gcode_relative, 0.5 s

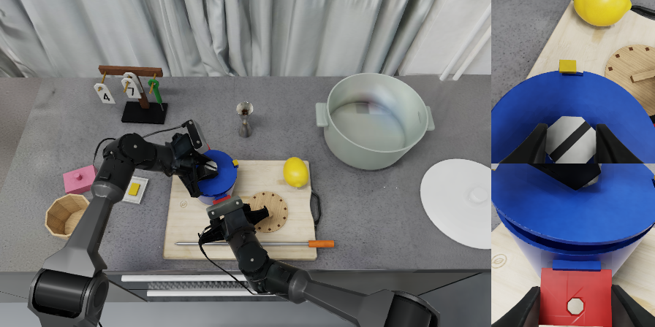R 315 57 91, 78 35 -52, 41 -91 0, 44. L 392 90 145, 23 -64 -73, -94 -35 1, 28. Camera 3 -2 870, 48 1 -87, 0 -100 -1

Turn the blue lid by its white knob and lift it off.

T1 G91 G1 X0.0 Y-0.1 Z1.0 A0.0 B-0.2 C0.1 S36.4
T2 G91 G1 X-0.6 Y-0.4 Z-0.7 A0.0 B0.0 C0.0 S21.8
